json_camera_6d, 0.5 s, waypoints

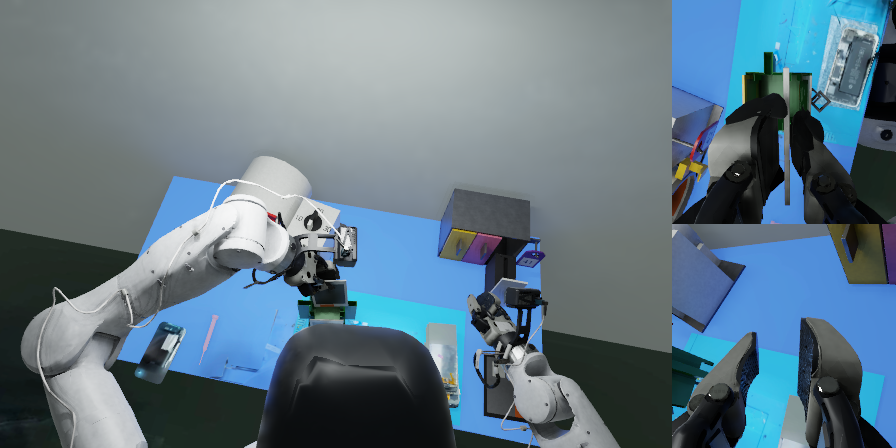R 305 163 1003, -31 -62 72, 88 9 46, 24. L -16 116 900, 54 42 73, 0 87 -50, 3. Camera 1167, 1 -48 -87
{"right": {"position": [0.305, 0.163, 1.003], "rotation": [0.352, -0.776, -0.523, 0.882, 0.089, 0.462], "gripper": 0.024}, "left": {"position": [-0.016, 0.116, 0.900], "rotation": [0.839, -0.270, -0.471, -0.002, 0.866, -0.500], "gripper": 0.003}}

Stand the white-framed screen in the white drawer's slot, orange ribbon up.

{"right": {"position": [0.205, 0.128, 0.953], "rotation": [0.526, -0.803, -0.278, 0.489, 0.018, 0.872], "gripper": 0.024}, "left": {"position": [-0.040, 0.094, 0.897], "rotation": [0.471, -0.707, -0.527, 0.212, 0.671, -0.710], "gripper": 0.000}}
